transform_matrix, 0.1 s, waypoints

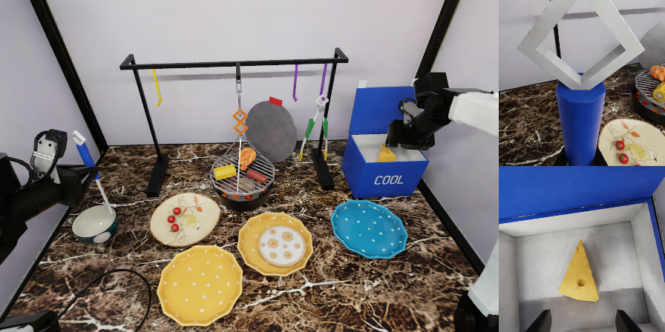R 477 -420 173, 55 -1 -84, -12 -99 -6, 53. L 309 367 250, 91 -35 -24, -36 -93 0, 18. Camera -173 13 659, 76 -1 -65, -2 -100 -2
right matrix: 0.828 -0.121 0.548 0.477 -0.135 -0.991 -0.015 -0.420 0.544 -0.061 -0.837 0.173; gripper: 0.053
left matrix: 0.227 -0.360 0.905 0.309 -0.090 -0.933 -0.348 0.367 0.970 -0.002 -0.244 0.250; gripper: 0.018

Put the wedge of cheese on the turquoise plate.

right matrix: 0.841 -0.119 0.529 0.478 -0.134 -0.991 -0.009 -0.416 0.525 -0.064 -0.849 0.162
left matrix: 0.226 -0.351 0.909 0.309 -0.085 -0.936 -0.341 0.366 0.970 0.000 -0.241 0.250; gripper: 0.011
